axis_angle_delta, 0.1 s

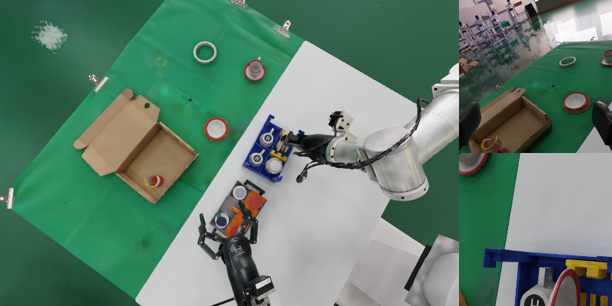R 335 -156 124, 45 -8 -89, -89 -14 -43, 5. L 398 131 266, 79 -59 -15, -60 -71 -37, 106. Camera 402 84 886, 8 -13 -99, -83 -55 0

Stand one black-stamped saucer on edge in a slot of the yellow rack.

right position: 0.0 0.1 -0.7; rotation: 0.05 0.55 0.83 0.1; gripper: 0.0
left position: 0.0 0.0 0.0; rotation: -0.54 0.84 0.12 0.2; gripper: 10.7
